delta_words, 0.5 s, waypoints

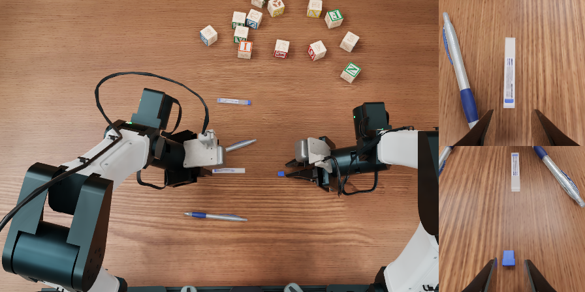R 157 874 237, -84 54 -1, 1 3 100, 22. L -24 860 239, 63 78 0, 2 -2 -100, 29. Camera 898, 0 95 32, 100 0 0

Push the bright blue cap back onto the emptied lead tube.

R left 5 down 3 tipaway 0 open 1 L down 6 away 1 cw 1 tipright 1 close 4
